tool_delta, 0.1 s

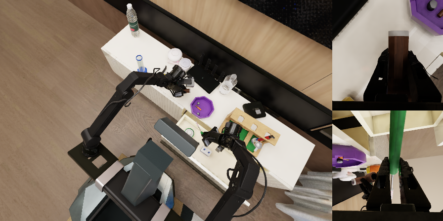R 208 923 180, -51 76 40, -72 -13 -68, 10. L 114 911 442, 59 80 11, 1 13 -99, 24. Camera 1140, 0 94 33, 100 0 0

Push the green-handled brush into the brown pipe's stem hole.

R500500500500500500490 L484482519495498483476
